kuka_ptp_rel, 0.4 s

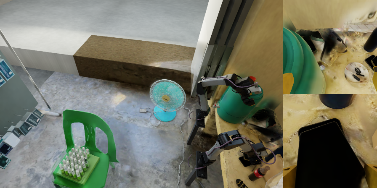R joints 18 97 50 -5 1 3, 392 -105 47, 59 17 -79, 25 -97 -2, 79. L joints -21 67 101 -70 -18 -12, 272 178 404, 83 1 -56, 0 -100 -2, 94. Camera -363 -806 1328, -15 67 -73, 98 22 0

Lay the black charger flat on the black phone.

R: PTP_REL {A1 0.08, A2 -0.07, A3 -0.02, A4 -0.29, A5 0.39, A6 0.19}
R: GRIP(37.3)
